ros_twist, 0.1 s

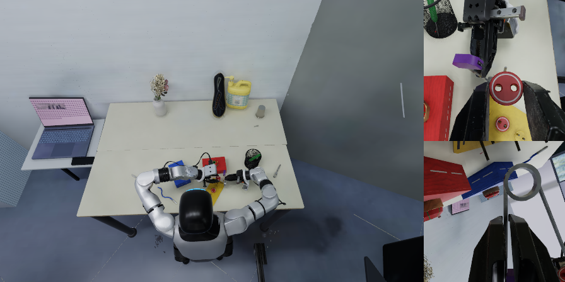R 275 -137 94, 7 92 -38, -91 22 35, 2. L 241 -82 179, 6 -78 -63, -100 -4 -4, 25. Camera -195 -49 1213, 54 -1 -84, -5 -100 -1

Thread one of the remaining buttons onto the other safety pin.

right_twist: {linear: {x: 0.000, y: 0.000, z: 0.000}, angular: {x: 0.00, y: 0.00, z: 0.00}}
right_gripper: {position: 0.000}
left_twist: {linear: {x: -0.014, y: -0.050, z: -0.014}, angular: {x: 0.00, y: 0.00, z: 0.00}}
left_gripper: {position: 0.000}
